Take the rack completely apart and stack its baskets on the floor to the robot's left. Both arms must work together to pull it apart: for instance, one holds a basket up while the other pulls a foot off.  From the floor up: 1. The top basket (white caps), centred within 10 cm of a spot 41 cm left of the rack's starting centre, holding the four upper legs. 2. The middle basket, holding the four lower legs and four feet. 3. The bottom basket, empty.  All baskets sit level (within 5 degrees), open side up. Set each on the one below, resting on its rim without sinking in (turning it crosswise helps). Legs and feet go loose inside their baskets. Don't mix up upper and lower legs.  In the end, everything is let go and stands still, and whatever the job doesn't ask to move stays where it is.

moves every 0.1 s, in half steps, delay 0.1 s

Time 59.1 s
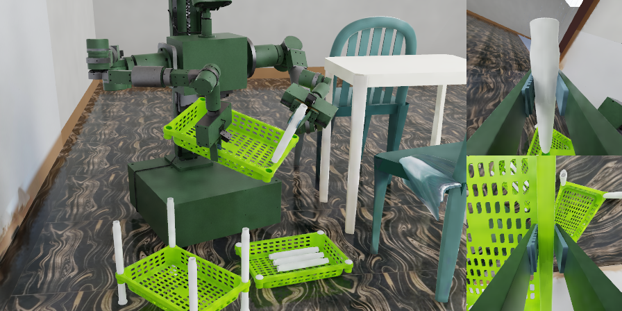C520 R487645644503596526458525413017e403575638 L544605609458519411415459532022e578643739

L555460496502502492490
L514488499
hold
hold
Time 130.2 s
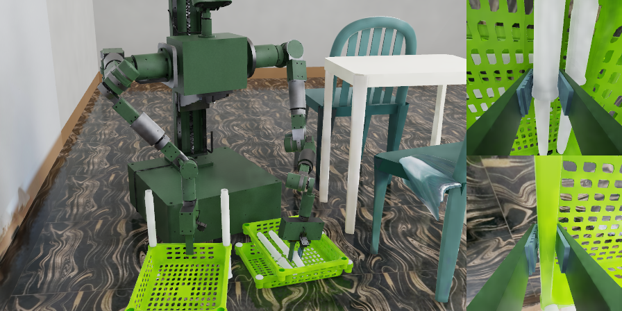C520 R468721642499600494487494401019e412588637 L555758680483598494407482467028e573674766

R557428622543544505490e504508502
R554420618542538507490e504506502
R549412611542530507490e504506502
R545410602540524506490e502504501
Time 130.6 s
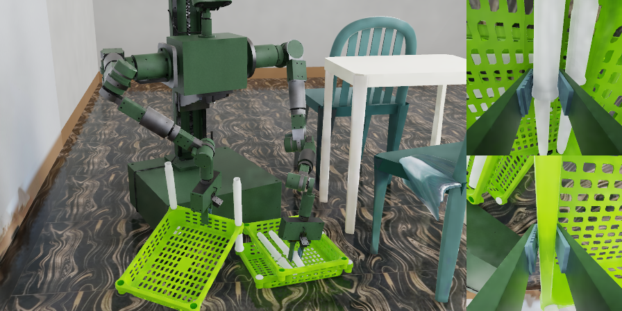C520 R480704668497596527459523412019e412590637 L555758680483598494407482467028e573674766

R539408592537520507490e504504502
R531414576534514505490e502504501
R526424562528510504490e502502501
R521434550523508503490e502502501
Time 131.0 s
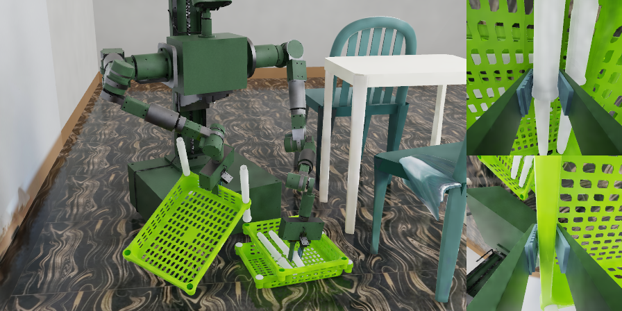C520 R487686685498586550448542426019e413591637 L555758680483598494407482467028e573674766

R511452534517504502490e502502501
R507474517508502502490e500502500
R503490506e500500500
hold
